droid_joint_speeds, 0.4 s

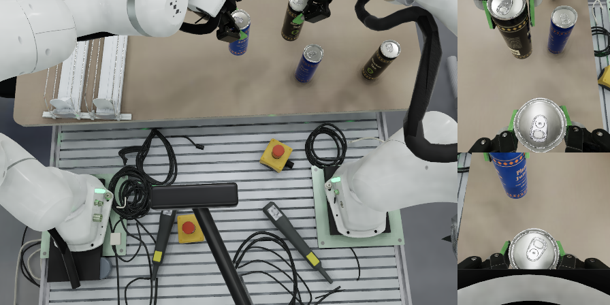R joints 37 -26 -24 -146 27 128 -91, 406 -222 186, -1 52 -86, 100 2 0, 54. L joints -40 -3 -9 -130 -37 148 66, 365 -80 186, 4 -55 -84, -100 -7 0, 52. Camera -142 -24 992, 23 -2 -97, -5 -100 1

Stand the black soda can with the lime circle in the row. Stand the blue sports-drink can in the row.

[-0.14, -0.02, -0.22, 0.01, -0.13, -0.15, -0.23, 0.84, -0.07, 0.36, -0.05, 0.35, 0.20, 0.14, -0.35, 0.86]
